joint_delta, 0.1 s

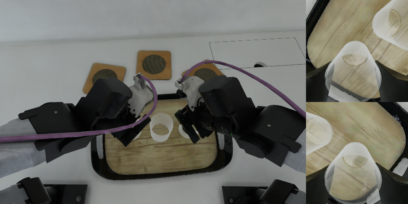R joints 42 73 43 -26 0 0, 218 -115 94, 42 38 -82, 66 -75 0, 67. L joints -48 78 47 -24 0 0, 211 76 94, 38 -42 -82, -74 -67 0, 67. Camera 72 1 576, 40 1 -92, 1 -100 -1

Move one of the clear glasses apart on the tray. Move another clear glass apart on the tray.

R499494502492496496488 L500497501489498496492
